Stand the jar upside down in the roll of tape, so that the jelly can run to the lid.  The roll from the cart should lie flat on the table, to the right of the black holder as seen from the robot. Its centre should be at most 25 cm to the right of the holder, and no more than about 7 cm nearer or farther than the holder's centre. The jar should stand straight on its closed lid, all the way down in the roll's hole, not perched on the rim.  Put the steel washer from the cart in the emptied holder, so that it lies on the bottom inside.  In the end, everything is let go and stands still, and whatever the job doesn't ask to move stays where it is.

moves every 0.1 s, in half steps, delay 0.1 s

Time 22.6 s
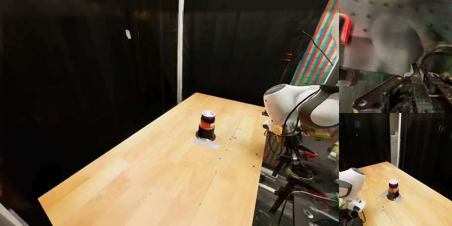C530 R630627348542587476452499412006e641460342

R497506503503498503495
R497506503
R497506503
R497506503
R497506503
R494478506
R491450508
R480412523
R472380533502496501495
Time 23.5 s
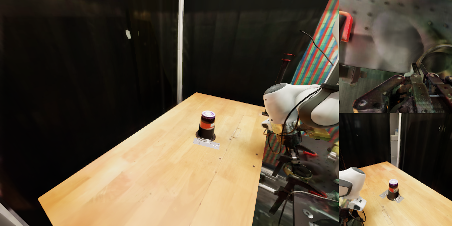C530 R629625349542588477453499412006e642459341

R449384569501486503495
R432402599501478503495
R420434627502472501495
R414462640499468497495
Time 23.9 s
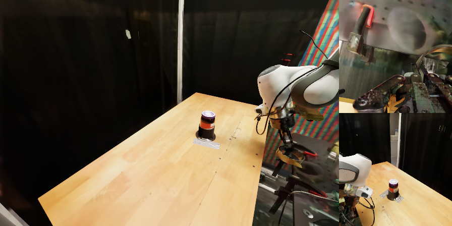C530 R620611359541589481459500409006e651455335

R409482647498466495495
R404496649496466494495
R402504650496464492495
R398506649496464492495
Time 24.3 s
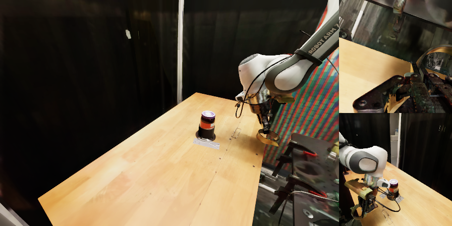C530 R607606381542590490475501403005e646458341

R396504648496464492495
R394502650496464492495
R394502650496464492495
R394504648496466492495
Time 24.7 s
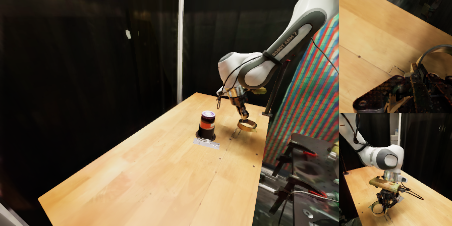C530 R593605404544590498494501400005e635466351

R399518634496472494495
R403532623496476494495
R414550602496484494495
R422562585496490494495
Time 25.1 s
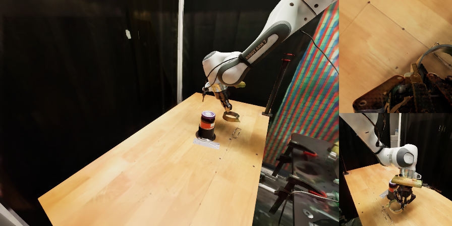C530 R579607427545589505509501400005e625478360

R433566566498496495495
R441566556498498495495
R455554533
R466540518
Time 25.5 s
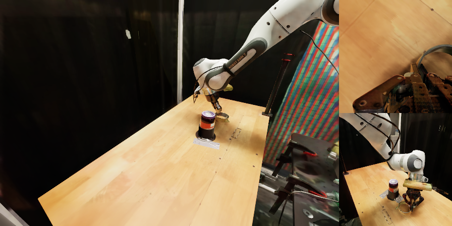C530 R573615436545589506511501401005e618488366

R477528505
R482520496
R486516493
R489514490
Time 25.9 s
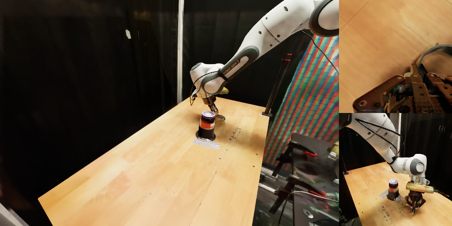C530 R570620439546589506511501401005e615494369

R489510488496500499527
R489508488496500499527
R489504488496500499525
R489504488496500499515
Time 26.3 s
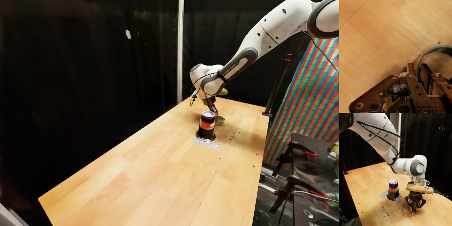C530 R570621439546589506511501401022e615496369

R490504486496498499505
R490504486
R490502486
R490502486
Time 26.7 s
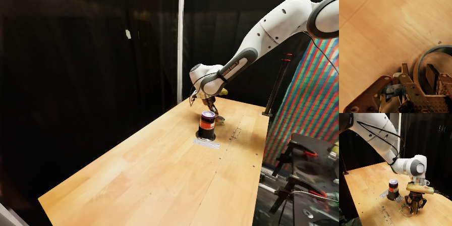C530 R570621439546589506511501401032e615496369

R490502486
R490504486
R492504487
R492504487
R491476484
R491450484
R489410471499488489518
R490378456502476482518
R487360440505462474531
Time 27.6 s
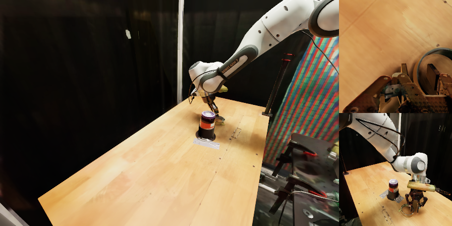C530 R570616439548587507514500401039e615494368

R487356428506454470521
R491366416509450467527
R494378413512450466517
R483402403514450467522
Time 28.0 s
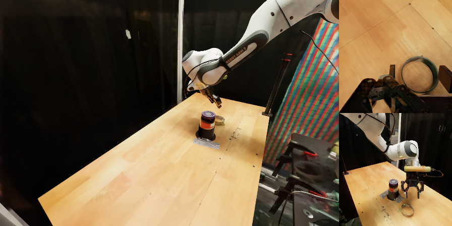C530 R565593432558577525539501408072e615485357

R473422395516450465515
R454456383518454466507
R439482375520456467500
R427502373521460469500
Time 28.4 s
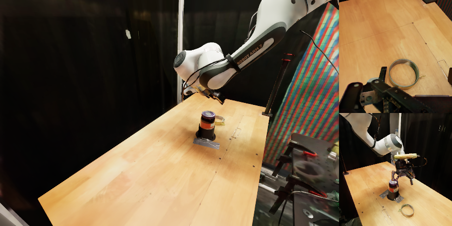C530 R558584417562564546560499420088e612482346

R420516377524464472500
R422522389525468477500
R424522402525472481500
R438518428522482486500
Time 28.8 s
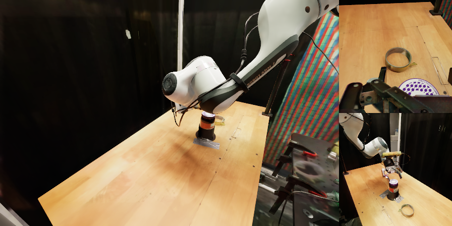C530 R548585401559551562573498432089e606485337

R454512450518488491500
R471508473511496498500
R483504488506500500500
R492500493
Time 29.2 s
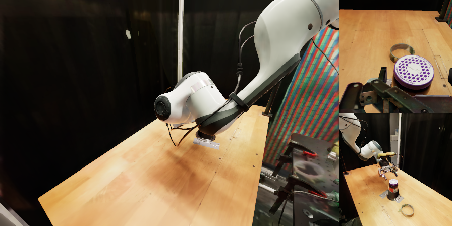C530 R542587394557543571579498438089e601491332

R494498494
R496500492
R497502490
R497502490
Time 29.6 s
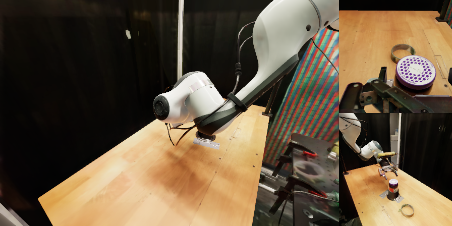C530 R542587394557542570578498438089e601491332

R497502490
R497502490
R497504490
R497504490
R499504491
R499502491
R499502491
R499502491
R497502490
R497502490
R499502491
R498500493
R498500493
R498500493
R498500493
R498500493
R498500493
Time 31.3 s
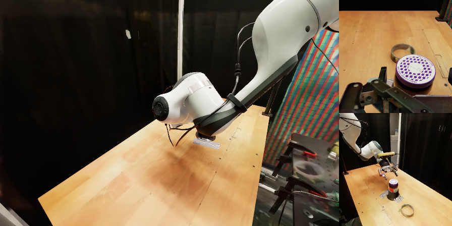C530 R541587394557542570578499437089e601492332

R499500496
hold
hold
hold
